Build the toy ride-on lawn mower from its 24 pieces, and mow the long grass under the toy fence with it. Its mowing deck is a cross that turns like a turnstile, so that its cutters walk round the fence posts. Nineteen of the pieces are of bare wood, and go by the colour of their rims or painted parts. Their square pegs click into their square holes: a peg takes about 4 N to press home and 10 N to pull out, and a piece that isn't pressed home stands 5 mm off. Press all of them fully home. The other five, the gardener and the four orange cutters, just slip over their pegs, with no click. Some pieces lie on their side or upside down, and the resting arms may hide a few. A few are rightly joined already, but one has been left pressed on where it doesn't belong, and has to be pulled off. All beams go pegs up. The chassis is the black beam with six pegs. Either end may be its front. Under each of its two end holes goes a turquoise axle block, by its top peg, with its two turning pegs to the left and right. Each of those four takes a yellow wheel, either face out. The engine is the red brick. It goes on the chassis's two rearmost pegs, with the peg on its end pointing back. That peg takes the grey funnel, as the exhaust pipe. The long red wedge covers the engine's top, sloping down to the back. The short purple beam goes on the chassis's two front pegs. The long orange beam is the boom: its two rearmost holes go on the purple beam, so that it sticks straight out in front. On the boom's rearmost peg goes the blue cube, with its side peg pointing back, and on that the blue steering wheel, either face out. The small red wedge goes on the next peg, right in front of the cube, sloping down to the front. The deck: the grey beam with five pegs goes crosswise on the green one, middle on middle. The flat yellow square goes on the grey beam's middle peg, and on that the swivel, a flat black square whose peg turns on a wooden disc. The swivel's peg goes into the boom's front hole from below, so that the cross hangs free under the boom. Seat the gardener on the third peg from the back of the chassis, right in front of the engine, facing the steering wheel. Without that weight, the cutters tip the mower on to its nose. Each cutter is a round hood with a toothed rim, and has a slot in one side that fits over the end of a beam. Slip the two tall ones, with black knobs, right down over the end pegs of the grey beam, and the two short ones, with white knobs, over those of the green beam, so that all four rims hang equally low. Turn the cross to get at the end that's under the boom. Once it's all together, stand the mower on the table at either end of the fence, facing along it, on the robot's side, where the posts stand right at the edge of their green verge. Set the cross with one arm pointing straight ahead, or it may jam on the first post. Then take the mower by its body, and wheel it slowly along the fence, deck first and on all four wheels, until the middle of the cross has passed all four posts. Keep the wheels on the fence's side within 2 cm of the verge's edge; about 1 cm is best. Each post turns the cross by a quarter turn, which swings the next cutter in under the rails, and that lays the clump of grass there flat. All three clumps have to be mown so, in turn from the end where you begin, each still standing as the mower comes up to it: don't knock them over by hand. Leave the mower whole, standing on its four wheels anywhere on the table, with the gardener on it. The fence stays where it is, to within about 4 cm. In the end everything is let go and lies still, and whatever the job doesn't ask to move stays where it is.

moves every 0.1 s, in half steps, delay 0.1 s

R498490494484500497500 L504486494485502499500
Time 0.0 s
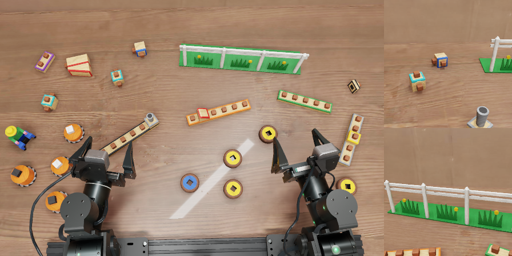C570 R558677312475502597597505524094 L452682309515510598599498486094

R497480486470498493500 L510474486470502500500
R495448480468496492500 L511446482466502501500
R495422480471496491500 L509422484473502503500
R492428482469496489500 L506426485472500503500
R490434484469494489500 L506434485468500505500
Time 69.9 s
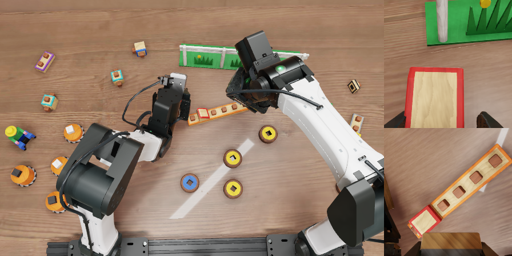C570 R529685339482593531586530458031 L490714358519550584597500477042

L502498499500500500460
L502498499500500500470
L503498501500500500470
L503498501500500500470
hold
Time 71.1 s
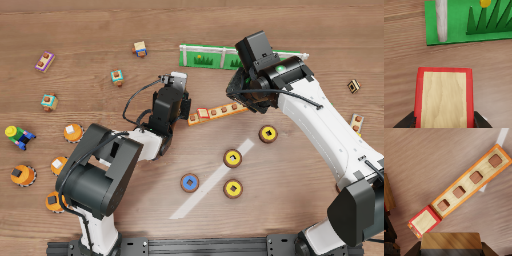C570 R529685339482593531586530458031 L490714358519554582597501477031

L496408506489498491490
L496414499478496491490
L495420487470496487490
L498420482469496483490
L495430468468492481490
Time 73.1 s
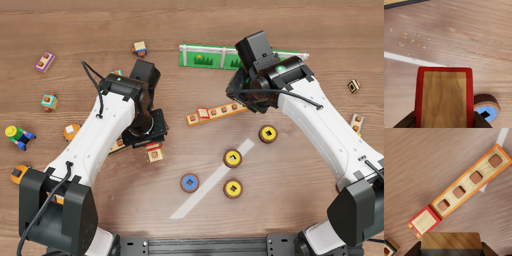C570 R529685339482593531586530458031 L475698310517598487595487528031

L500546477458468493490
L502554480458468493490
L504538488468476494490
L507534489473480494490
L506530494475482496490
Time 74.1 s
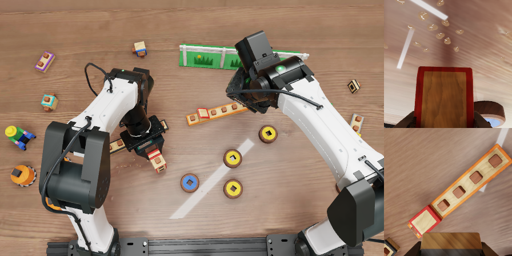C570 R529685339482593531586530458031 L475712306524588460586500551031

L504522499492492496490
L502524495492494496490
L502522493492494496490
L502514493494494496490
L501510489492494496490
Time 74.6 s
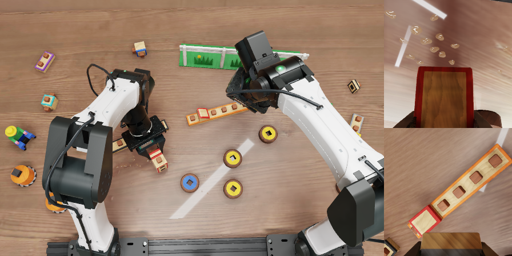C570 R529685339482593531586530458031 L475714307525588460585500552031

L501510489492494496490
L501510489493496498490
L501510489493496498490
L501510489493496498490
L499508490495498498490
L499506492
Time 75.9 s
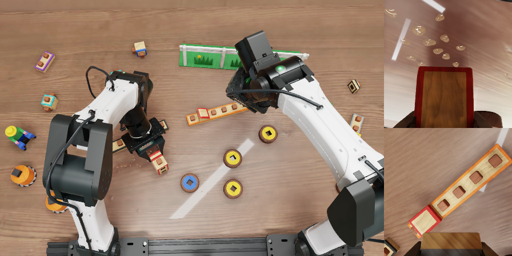C570 R529685339482593531586530458031 L475716306527586458584500555031

R478466497499500504490 L496520489
R463462496498502507490 L498516494
R467476496498502505490 L500506506503500501490
R472488499 L500504513506500500490
R484496501 L502504512506502500528
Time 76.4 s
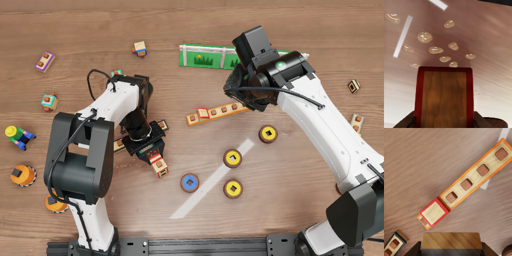C570 R527681338481593531585531457031 L475718304527586456584502555031

R485496501 L501502510504502501528
R485494501 L501502508504500501521
R490496501
R494498500
hold
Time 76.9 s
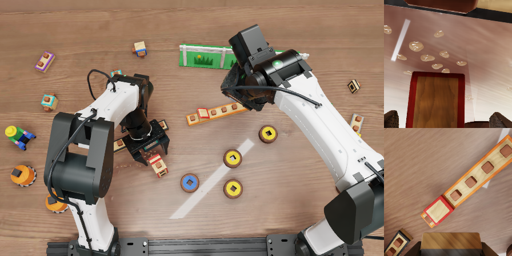C570 R525680339481593530585531457031 L475718306527586458584500555057

hold
hold
L496486512504500501500
L491474524506500500500
R475502481491504505490 L488458532506500500500
R452506464485510511490 L484446539508500499500
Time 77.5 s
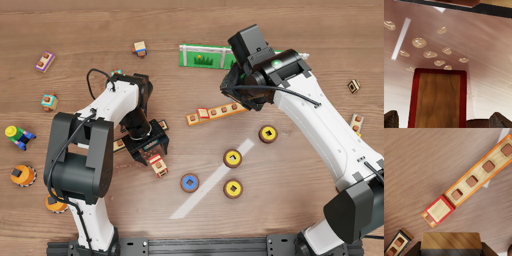C570 R524680338481594529584531456031 L475716307528586457583501556057

R450506464485512511490 L486454534510502499500
R445506464483516512490 L483454525515508499500
R441506463481520513490 L480446517519512500500
R433508459479520513490 L477438518523514500500
R431508454477522512490 L463436523536512500500
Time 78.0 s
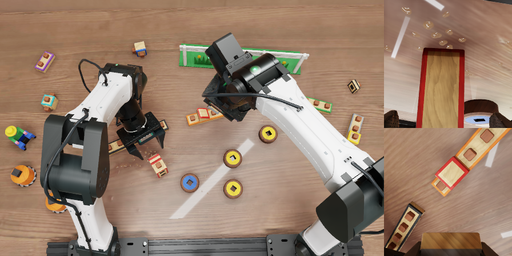C570 R511682329476595519579531447031 L472709308528587459584498554057

R431508452476522510490 L451440523542512500500
R433508453478522510490 L444448517543510502500
R435508450477524508490 L438460504540510505500
R436508448475524506490 L435468497537508509500
R438508449475524506490 L435468495535506509500
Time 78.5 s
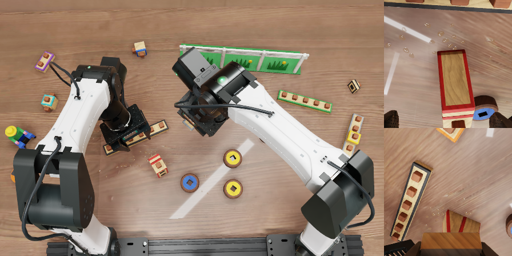C570 R497683319473596508572525435031 L463700311528594481585485550057

R438508449476524504490 L433468495536506513500
R439508445475524502490 L431468496537506515500
R441508444475524500490 L432470492535506516500
R445516443475524500490 L431470490534506518500
R445524445476524498490 L430470488534504520500
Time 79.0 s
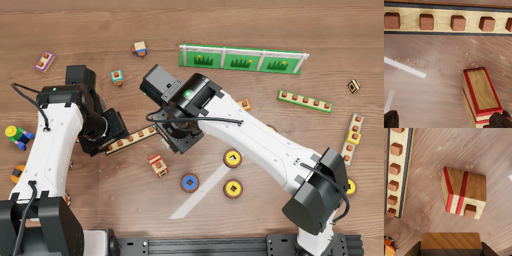C570 R484685307473596496564515424031 L451695311523597504586478547057

R450526445476524498490 L435472488532504521500
R466536463482518498490 L436470486529504524500
R483538482489514498490 L438474485527504525500
R496540495493510498490 L442476486525502525500
R506542494494506496490 L455480486518502521500
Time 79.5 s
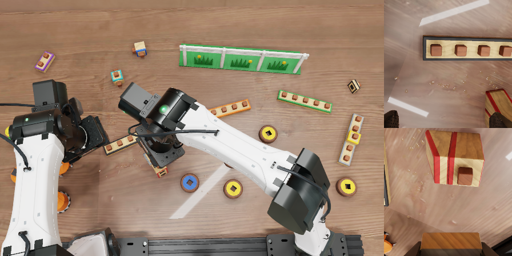C570 R476689301472596491556509418031 L439690309512596525587478544057

R509544490494502494490 L462482488513502519500
R510542492496502495490 L465486489512502517500
R508540493496500495490 L467488490512502517500
R510536492496500495490 L471486491510502516500
R508532493 L473488490509500514500
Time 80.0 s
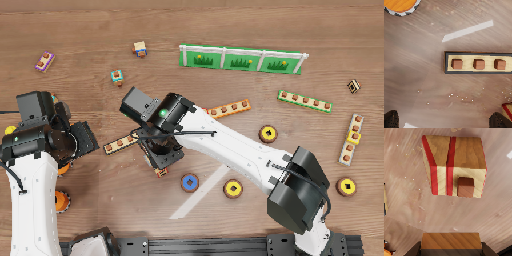C570 R476694300472596490555508417031 L434688307505595532589481542057

R510534492496500495490 L474488492509500514500
R510534492496500495490 L475488489509500514500
R510532492496500495490 L478488493509500514500
R510528492496500495490 L483490493506502511500
R510526492496500495490 L487494494503502509500
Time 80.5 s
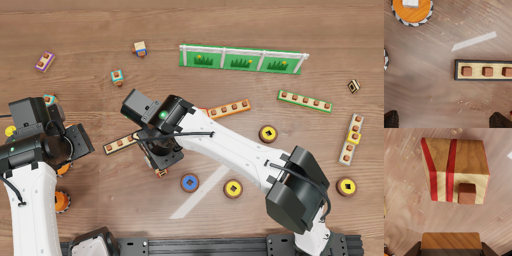C570 R476696300472596490555508417031 L431687307500593536589483542057

R510524492496500495490 L490496495501502508500
R510524492496500495490 L490494495503500508500
R510524492496500495490 L490494497502500506500
R509518495 L492494496
R503510497 L495498498
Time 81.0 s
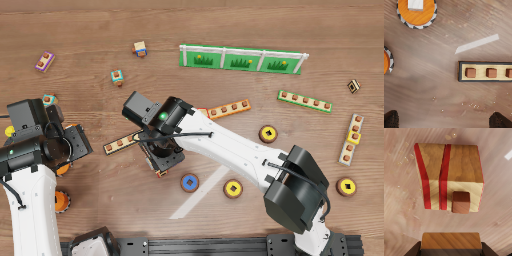C570 R477698300474596489556505417031 L430686306498593537590485542057

R502504499
hold
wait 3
R503506503499502498490
R506510504
R506514504497504497490
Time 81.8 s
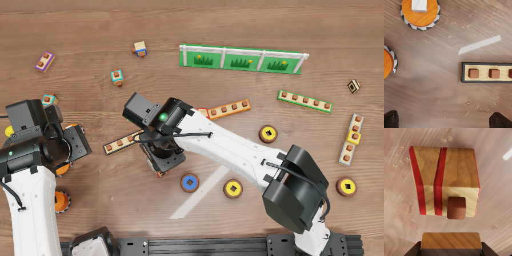C570 R477699299475596488556505417031 L430686306498593537590486542057

R508516506497504497490
R508518506497506497490
R508514506
R506508506
R504504507
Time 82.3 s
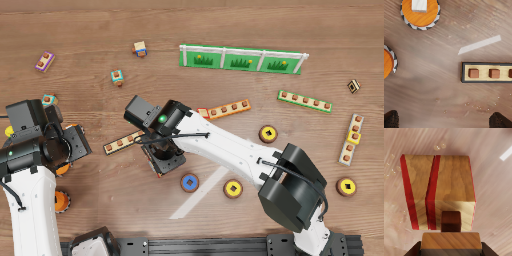C570 R478702299476596487555502416031 L430686306498593537590486542057

R504502505
R504502505
R504500507
R503498508
R502498506
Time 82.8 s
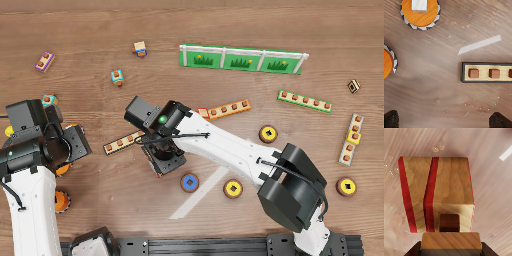C570 R478703299476596487554502416031 L430686306498593537590486542057

R502498506
R502498506
R502498506
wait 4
R500502500
R500508500499500498490
R500512500499500496490
R499514498
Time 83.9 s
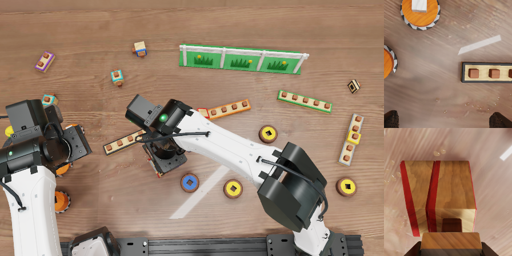C570 R478704299477596487554501416031 L430686306498593537590486542057

R500512500499500496490
R500510500
R500512500499500496490
R500512500
R499516498
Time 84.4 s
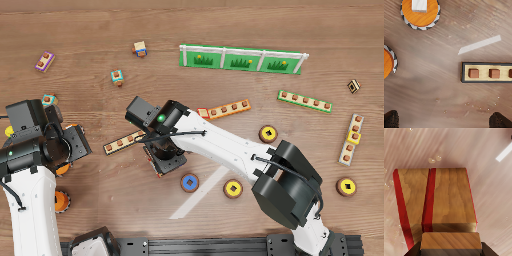C570 R478706299478597486554499416031 L430686306498593537590486542057

R501524497503498497490
R511538494501498491490
R523550492499498485490
R531564492497498478490
R539574489497498473490
R537572490497498473490
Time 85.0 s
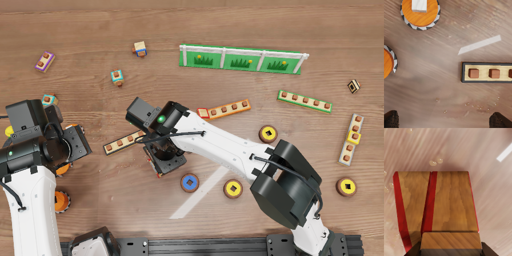C570 R478707299478597486554500416031 L430686306498593537590486542057

R537572492497498473490
R537572492497498473490
R525554494498498482490
R515534495501498489490
R507520496500498494490
R501508496501498497490
R501508496
R502508495
R503508497
R503508497
R502508495
R502508495
R502508495
R503508497
R503504501500500500490
R501500504
R501500504500500500528
R501500502501500502528
R501500502501500502522
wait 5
R498478507503500503500
R498458513504500507500
R503438516504500507500
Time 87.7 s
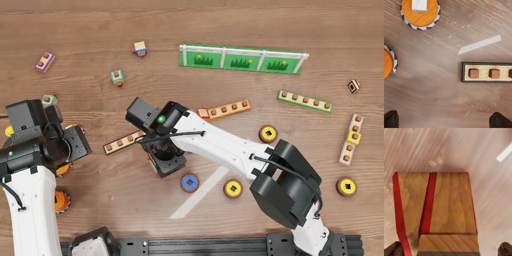C570 R479707299478597485554499416057 L430686306498593537590486542057

R505420521507500508500
R507402521507498508500
R512390517507496508500
R530402532513492513500
R546420550520488516500
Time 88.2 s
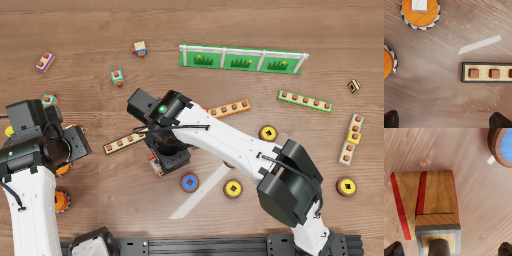C570 R483698300482597483553495416057 L430686306498593537590486542057

R561432555522486516500
R576450548520482510500
R580464543520480508500
R580470543522478507500
R555468532520482508500
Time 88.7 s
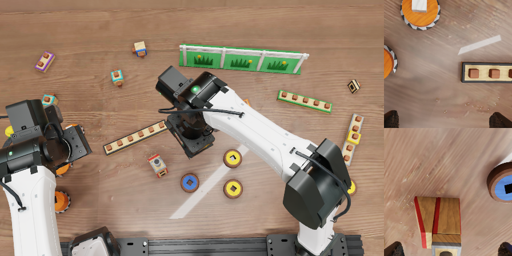C570 R498694310479597490558504419057 L430686306498593537590486542057

R556468529522482507500
R563470531521482506500
R580470536523482505500
R559468531521486506500
R562468526520484504500
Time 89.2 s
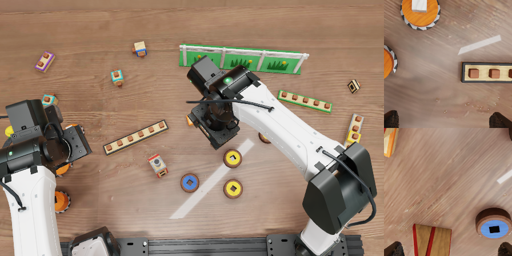C570 R511693316479598496564511424057 L430686306498593537590486542057

R568472526520484504500
R584472530523484500500
R561472524522486501500
R560470520521484499500
R568474519521484499500
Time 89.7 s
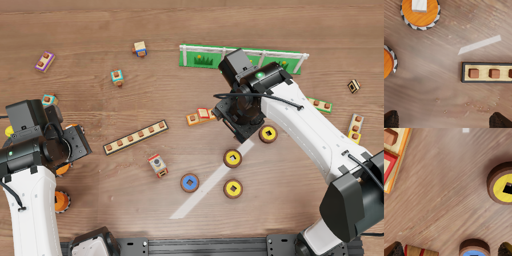C570 R523693321479598501568515429057 L430686306498593537590486542057

R586474524523484499500
R565474518521486499500
R564474514520484497500
R570476512520484495500
R585476515521486493500
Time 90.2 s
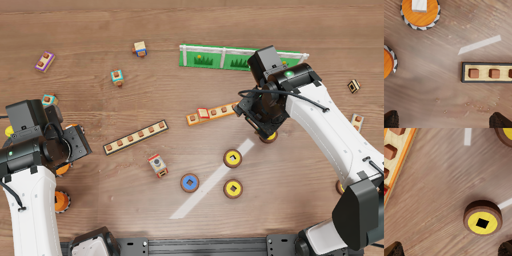C570 R538693324481598506572518433057 L430686306498593537590486542057

R563474512520486495500
R564474508519486494500
R572476507519486494500
R587476508520486491500
R565476505516486492500
